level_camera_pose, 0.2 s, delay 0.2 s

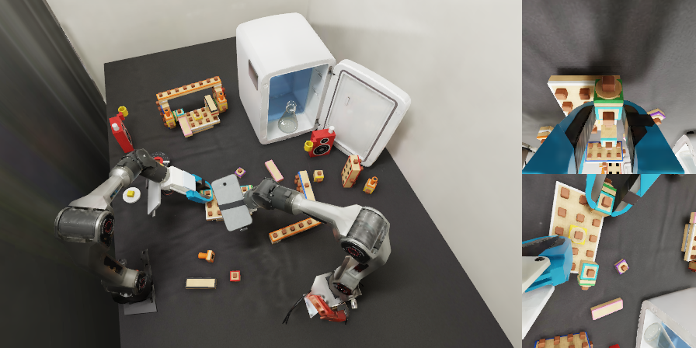R -76 975 441, -38 88 29, -32 -41 85, 0. L -172 963 490, 51 86 8, -14 0 99, 29. Camera 1030, 1 86 51, 100 -1 0
R481744360462588529468459585000 L457741373551586508486500599029

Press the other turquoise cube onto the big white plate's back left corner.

R482746359464589527468461586000 L456745371548588505487502599000
